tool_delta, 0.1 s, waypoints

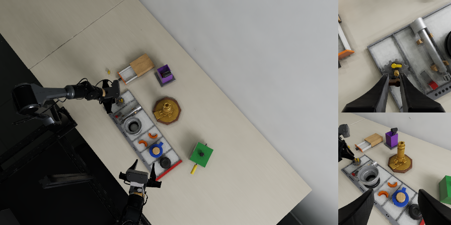R -95 1128 14, 18 57 80, 97 1 -22, 62. L -256 1316 335, 40 92 7, 17 0 -99, 16. Camera 1387, 0 98 20, 100 0 0

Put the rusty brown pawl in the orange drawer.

R500500500500500500501 L539440486509501479496
